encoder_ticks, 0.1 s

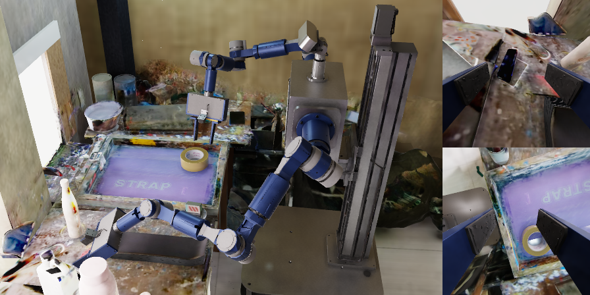R joints -18 79 33 -87 72 97 -10, 402 -59 328, 8 33 -94, 97 -23 0, 59. L joints -127 -50 144 -81 -16 45 -57, 699 486 225, 75 5 -66, 11 -99 5, 84. Camera 110 1492 1367, 12 -82 -56, -99 -14 0
1838,2944,2426,1058,2868,3154,1931,59,601,1484,3687,1122,1869,2558,1395,84

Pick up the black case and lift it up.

1838,2944,2426,1057,2868,3154,1931,59,616,1474,3673,1146,1897,2518,1410,84
